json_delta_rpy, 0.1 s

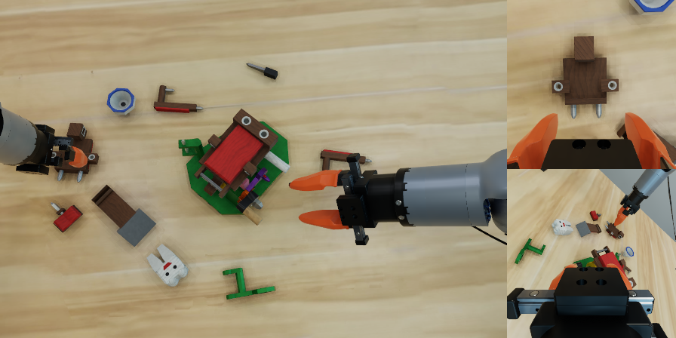R 264 -70 199, 16 82 -55, 81 21 55, 39. L 392 295 73, 13 -5 -99, -16 -99 3, 64. Camera 138 1 756, 30 -2 -95, -8 -100 0

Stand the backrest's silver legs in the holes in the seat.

{"right": {"position": {"x": -3.3, "y": 0.7, "z": 3.1}, "rotation": {"roll": -0.2, "pitch": -1.5, "yaw": 2.0}, "grip": 0.44}, "left": {"position": {"x": 1.3, "y": 0.0, "z": -4.2}, "rotation": {"roll": 0.1, "pitch": 0.4, "yaw": 0.0}, "grip": 0.70}}
